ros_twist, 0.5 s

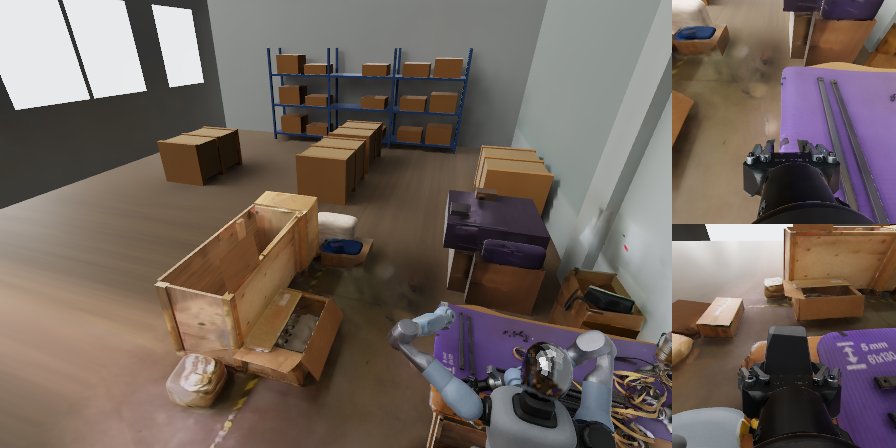R 271 208 64, 7 75 -66, 100 -8 0, 84. L 623 311 115, 57 -1 -82, 1 -100 1, 42. Camera -922 442 1565, 84 27 -47, 31 -95 0

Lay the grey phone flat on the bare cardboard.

right_twist: {linear: {x: 0.001, y: -0.001, z: -0.055}, angular: {x: 0.00, y: 0.00, z: 0.00}}
right_gripper: {position: 0.043}
left_twist: {linear: {x: 0.000, y: 0.000, z: 0.000}, angular: {x: 0.00, y: 0.00, z: 0.00}}
left_gripper: {position: 0.042}
